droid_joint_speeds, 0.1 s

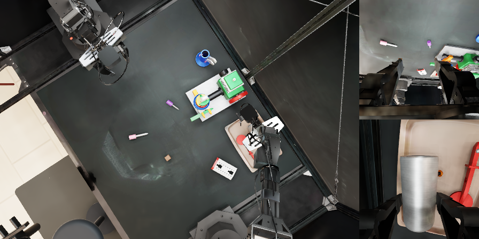R joints -49 17 16 -8 49 -48, 339 -205 31, 15 1 -99, -99 -8 -15, 52. L joints 5 -51 51 7 56 -6, 39 246 200, 10 -57 -81, 98 18 0, 52. Camera 92 -31 1059, 2 3 -100, 84 -55 0

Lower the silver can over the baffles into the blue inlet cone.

[0.01, -0.15, -0.08, 0.08, 0.29, -0.07, 0.85, 0.00, 0.00, 0.00, 0.00, 0.00, 0.00, 0.21]
